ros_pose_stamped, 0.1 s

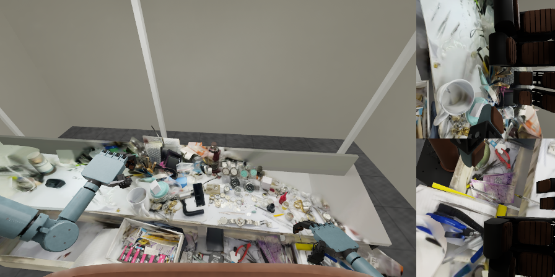R 312 -391 26, -29 21 -93, -92 20 33, 102, tips -76 -56 119, -103 -169 115, -82 -187 109, -14 -81 61, 5 -92 52. L 508 327 250, 25 3 -97, 96 11 25, 34, tips -72 78 104, -74 120 110, -52 134 110, -12 83 61, 8 92 53. Base. Camera 57 0 794, 78 1 -63, 1 -100 -1
right_pose: {position: {x: 0.3115, y: -0.3912, z: 0.0256}, orientation: {x: 0.608, y: -0.773, z: -0.174, w: 0.053}}
right_gripper: {position: 0.1018}
right_thumb: {thumb_x: -0.0762, thumb_y: -0.0563, thumb_z: 0.1191}
right_index: {index_x: -0.1034, index_y: -0.1688, index_z: 0.1150}
right_middle: {middle_x: -0.0823, middle_y: -0.1868, middle_z: 0.1090}
right_ring: {ring_x: -0.0141, ring_y: -0.0813, ring_z: 0.0611}
right_little: {little_x: 0.0054, little_y: -0.0916, little_z: 0.0522}
left_pose: {position: {x: 0.5077, y: 0.3268, z: 0.2505}, orientation: {x: 0.660, y: 0.740, z: 0.095, w: 0.083}}
left_gripper: {position: 0.0341}
left_thumb: {thumb_x: -0.0724, thumb_y: 0.0785, thumb_z: 0.1040}
left_index: {index_x: -0.0741, index_y: 0.1200, index_z: 0.1103}
left_middle: {middle_x: -0.0522, middle_y: 0.1337, middle_z: 0.1103}
left_ring: {ring_x: -0.0121, ring_y: 0.0826, ring_z: 0.0615}
left_little: {little_x: 0.0083, little_y: 0.0916, little_z: 0.0527}
base: {forward: 0.0000, left: 0.0000, turn_left: 0.000}

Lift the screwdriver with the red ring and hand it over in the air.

right_pose: {position: {x: 0.3136, y: -0.3912, z: 0.0247}, orientation: {x: 0.608, y: -0.773, z: -0.174, w: 0.052}}
right_gripper: {position: 0.1015}
right_thumb: {thumb_x: -0.0763, thumb_y: -0.0566, thumb_z: 0.1189}
right_index: {index_x: -0.1032, index_y: -0.1684, index_z: 0.1152}
right_ring: {ring_x: -0.0141, ring_y: -0.0814, ring_z: 0.0615}
right_little: {little_x: 0.0054, little_y: -0.0918, little_z: 0.0527}
left_pose: {position: {x: 0.5080, y: 0.3270, z: 0.2505}, orientation: {x: 0.660, y: 0.740, z: 0.096, w: 0.083}}
left_gripper: {position: 0.0364}
left_thumb: {thumb_x: -0.0720, thumb_y: 0.0791, thumb_z: 0.1033}
left_middle: {middle_x: -0.0520, middle_y: 0.1331, middle_z: 0.1102}
left_ring: {ring_x: -0.0121, ring_y: 0.0825, ring_z: 0.0611}
